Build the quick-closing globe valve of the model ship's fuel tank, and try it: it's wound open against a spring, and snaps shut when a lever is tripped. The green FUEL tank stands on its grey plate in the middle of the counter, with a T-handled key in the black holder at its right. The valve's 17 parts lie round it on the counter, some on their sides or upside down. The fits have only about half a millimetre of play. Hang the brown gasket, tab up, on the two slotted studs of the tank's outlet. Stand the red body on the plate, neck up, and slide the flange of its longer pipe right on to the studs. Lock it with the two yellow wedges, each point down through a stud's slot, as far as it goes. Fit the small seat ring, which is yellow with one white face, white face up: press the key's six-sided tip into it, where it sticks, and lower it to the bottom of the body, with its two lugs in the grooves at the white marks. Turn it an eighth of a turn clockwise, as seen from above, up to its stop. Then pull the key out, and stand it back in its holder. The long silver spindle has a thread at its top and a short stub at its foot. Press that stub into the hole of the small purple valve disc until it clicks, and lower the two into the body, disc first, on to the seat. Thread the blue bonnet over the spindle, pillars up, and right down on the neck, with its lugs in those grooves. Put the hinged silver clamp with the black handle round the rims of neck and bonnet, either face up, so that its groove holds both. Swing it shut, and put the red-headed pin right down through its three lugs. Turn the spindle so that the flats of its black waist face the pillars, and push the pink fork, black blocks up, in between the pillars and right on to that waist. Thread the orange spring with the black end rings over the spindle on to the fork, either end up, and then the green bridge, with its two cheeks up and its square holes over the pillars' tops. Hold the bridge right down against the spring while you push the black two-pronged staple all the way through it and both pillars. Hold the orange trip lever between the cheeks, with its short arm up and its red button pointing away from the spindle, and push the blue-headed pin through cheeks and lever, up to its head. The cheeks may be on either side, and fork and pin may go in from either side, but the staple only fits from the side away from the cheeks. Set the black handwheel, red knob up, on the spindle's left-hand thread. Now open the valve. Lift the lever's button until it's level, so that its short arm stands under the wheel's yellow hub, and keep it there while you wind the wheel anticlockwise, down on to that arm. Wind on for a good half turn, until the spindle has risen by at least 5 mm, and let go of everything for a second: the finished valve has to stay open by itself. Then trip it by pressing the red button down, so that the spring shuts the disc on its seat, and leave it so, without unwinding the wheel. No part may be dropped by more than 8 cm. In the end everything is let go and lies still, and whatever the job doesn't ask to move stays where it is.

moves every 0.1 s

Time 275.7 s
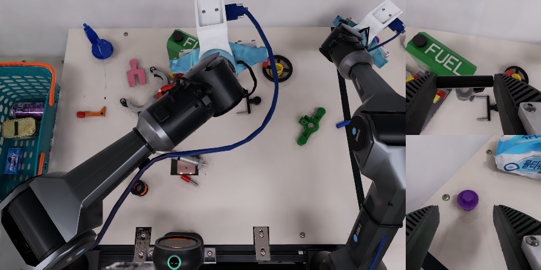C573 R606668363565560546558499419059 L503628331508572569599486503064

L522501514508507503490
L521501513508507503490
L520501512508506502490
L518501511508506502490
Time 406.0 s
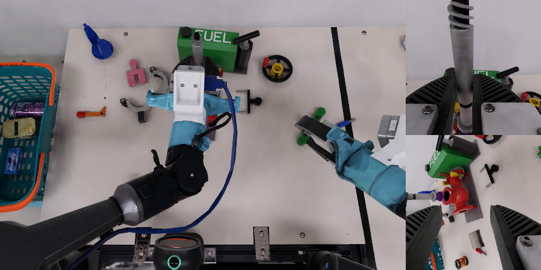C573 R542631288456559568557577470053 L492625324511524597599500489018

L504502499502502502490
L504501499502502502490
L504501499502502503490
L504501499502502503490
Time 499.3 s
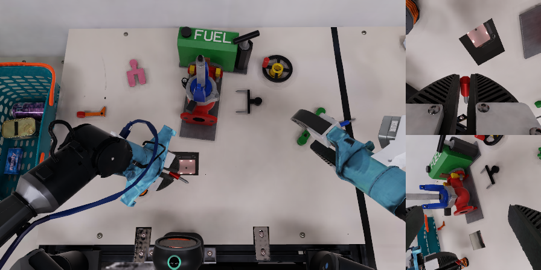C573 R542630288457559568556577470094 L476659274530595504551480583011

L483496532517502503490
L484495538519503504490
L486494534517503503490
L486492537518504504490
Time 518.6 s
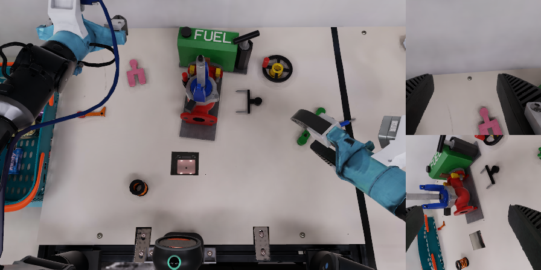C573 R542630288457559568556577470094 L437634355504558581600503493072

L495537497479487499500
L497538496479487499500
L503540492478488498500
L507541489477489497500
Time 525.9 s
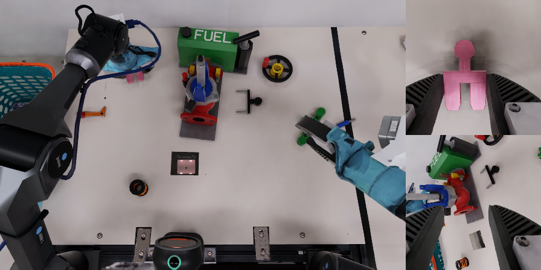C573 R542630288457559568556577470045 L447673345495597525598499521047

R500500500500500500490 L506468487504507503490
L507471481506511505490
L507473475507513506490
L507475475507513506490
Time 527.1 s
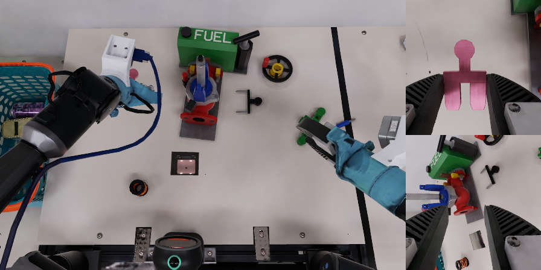C573 R542630288457559568556577470039 L452650319498587549597513480047

L505490474509515504490
L507490479510517503490
L510489483512519503490
L513489481514522504490
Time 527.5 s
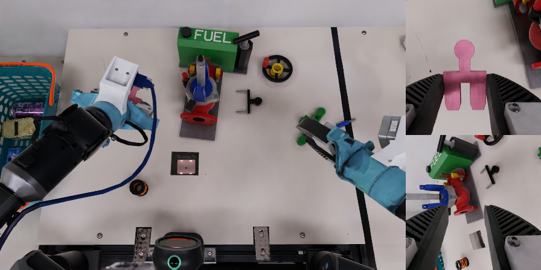C573 R542630288457559568556577470039 L454647311505582557592519465047

L515488481515522504490
L516489482515523504490
L516490482515523503490
L517491482515523503490
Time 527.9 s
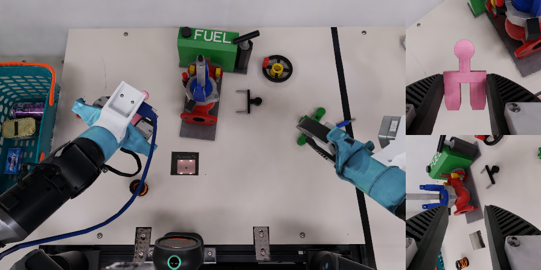C573 R542630288457559568556577470039 L458645305516574566580529448047

L518492482515523503490
L519493483515523503490
L520494483514524504490
L520494485515523504490
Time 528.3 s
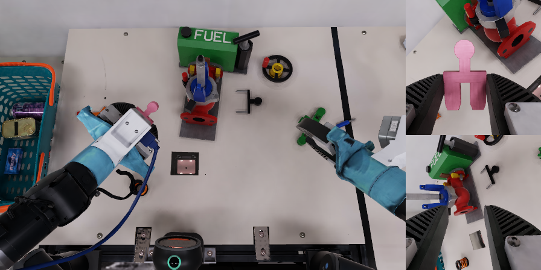C573 R542630288457559568556577470039 L462643300530565570565540436047

L520493486515523504490
R493506499496500506500 L521494487515523503490
R486512498491500512500 L522495487514523503490
R481516496486500516500 L524499485513524504490
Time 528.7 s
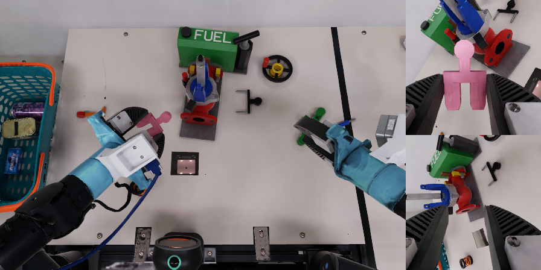C573 R540632289453559566551579466039 L468642296544556570546553429047

R478520493483500518500 L524503484512523505490
R477520491482501518500 L526507482510524505490
R477519491482501518500 L527510482509525505490
R477518490482501518500 L527514484508525505490
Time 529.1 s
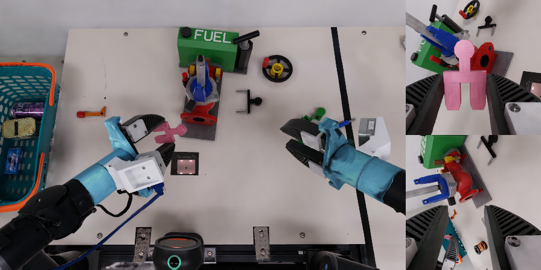C573 R534637288443560556536580451039 L476643292559551563524563426047

R477518490481501518500 L527515485507525505490
R477517489481501517500 L528516487506525503490
R477517488481501517500 L528516488504525502490
R478515487481502516500 L529516489503526501490
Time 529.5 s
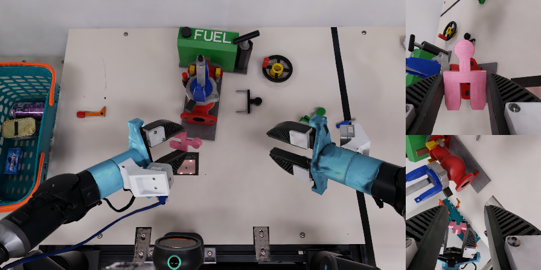C573 R527642286433559545521573435039 L484649289571551549501568427047

R478515486480502516500 L530514490503526500490
R479514486479502515500 L530513492502526498490
R479513485479502515500 L528514493500526497490
R485509488485501511500 L519509494500519497490
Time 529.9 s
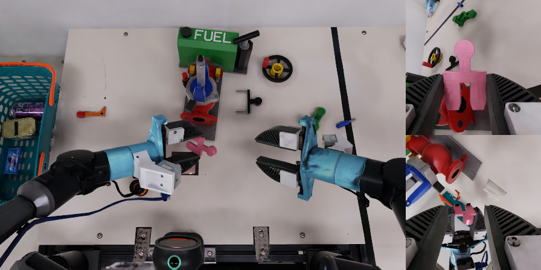C573 R522646283426557536509561421039 L492654288582550529483569430047

R486508488486501510500 L517508493499517496490
R487507488487501509500 L516508494499516496490
R486507488486501509500 L516508495499516496490
R489506490489501507500 L511505494499512497490
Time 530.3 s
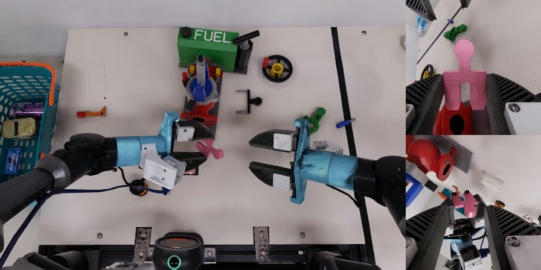C573 R519648282422555530502551414039 L497657288587547515474570433047

R491505490490501506500 L510504494499510497490
R492505490491500506500 L509504494499509497490
R491505490491500506500 L509505495499509497490
R491504489491500506500 L508505495499509496490
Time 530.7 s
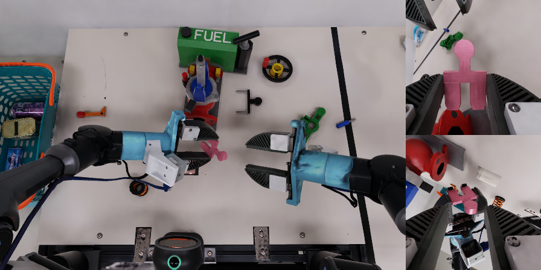C573 R517650281420553527499545411039 L500659288589546508470570436047

R491504489491501506500 L508504495499510496490
R492504489491500505500 L508504495499509497490
R493503491493500504500 L506502495499507498490
R495502492495500503500 L503500494498504498490
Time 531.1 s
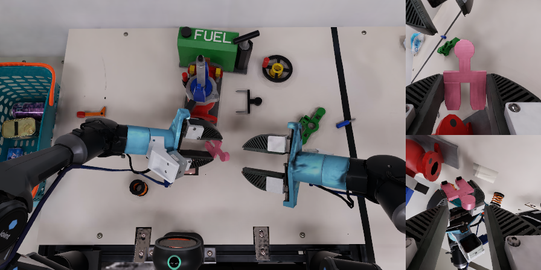C573 R515650280418552525497540408039 L502660288590544502466571438047

R496501493496500503500 L502499494498503498490
R497501493497499502500 L501499494498502498490
R497501493497499502500 L501500495
R497501493497499502500 L501500495
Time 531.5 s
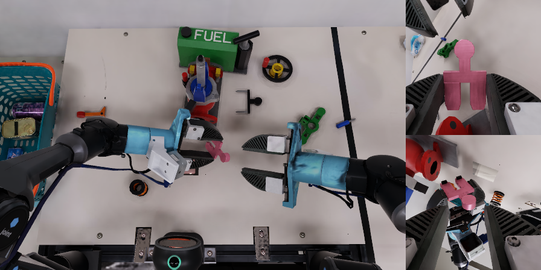C573 R515650279418552525497539408039 L502660288590543500466571438047

R497501494497500502500 L501500496
R498501496 L500500497
R499501498 L500500498
hold
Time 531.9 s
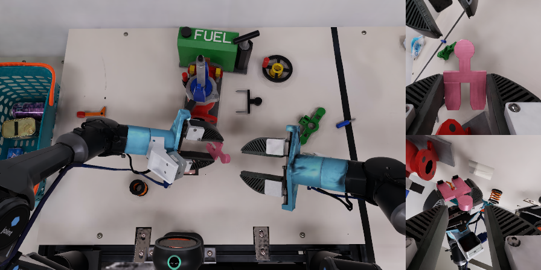C573 R514651278417551523496536407039 L502660287591542499466571438047

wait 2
R493503503501499499500
R487506505
R490506506502499499500
R493506508
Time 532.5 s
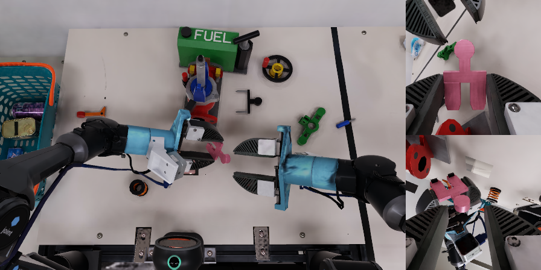C573 R511652278416550521498536407039 L502660287591542499466571438047

R494505508
R493506507
R493506507
R496504506
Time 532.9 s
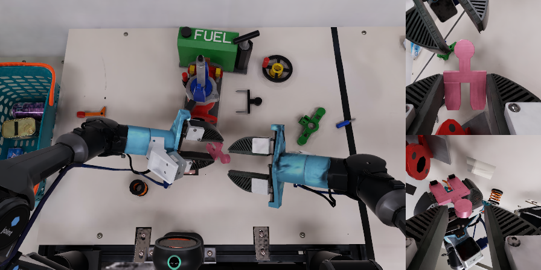C573 R508653279416550521498536407039 L502660287591542499466571438047

R497504506
R497505505
R497505505
R497505505
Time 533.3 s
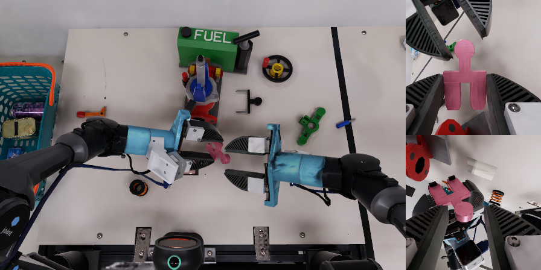C573 R506654279416550522498536407039 L502660287591542499466571438047

R496505505
R497504505
R499503504
R501502504
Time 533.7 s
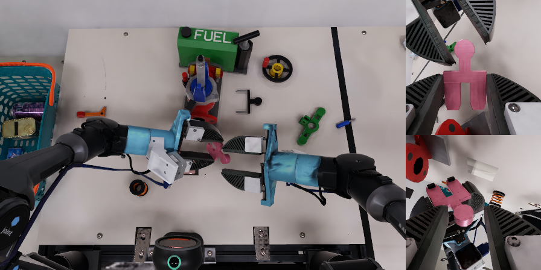C573 R505655280416550522498536407039 L502660287591542499466571438047

R502502504
R502502503
R502501503
R502501503
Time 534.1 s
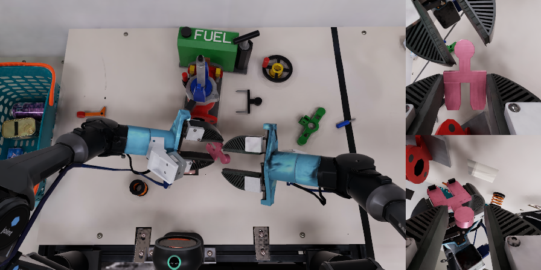C573 R505656280417551522498537407039 L502660287591542499466571438047

R501500502
hold
hold
hold
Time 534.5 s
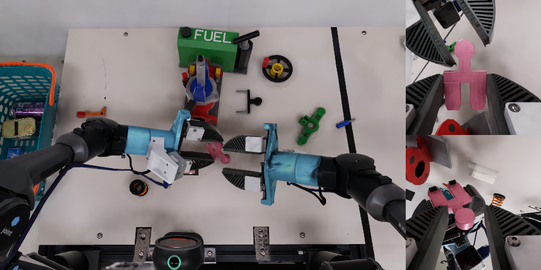C573 R505656280417551523498537407039 L502660287591542499466571438047

R500499501501500500461
R500499501501499500461
R500499501500500500476
R500499500500499500481
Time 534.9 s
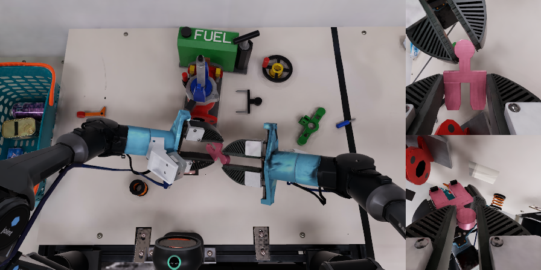C573 R505656281417551523498537407021 L502660287591542499466571438047

R500499500500499500481
R500499500500499500481
hold
hold
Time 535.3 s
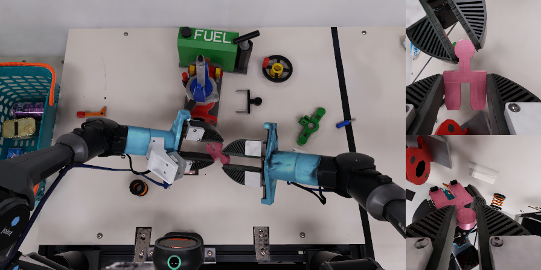C573 R505656281417552522498537407021 L502660287591542499466571438047

hold
hold
hold
L500501500501500500514
L500500500501500500512
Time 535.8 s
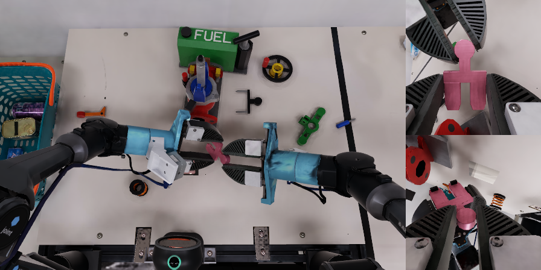C573 R505656281417552522499537407021 L502660287591542499466571438052

L500500500501500500510
hold
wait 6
L490496501
L483494500
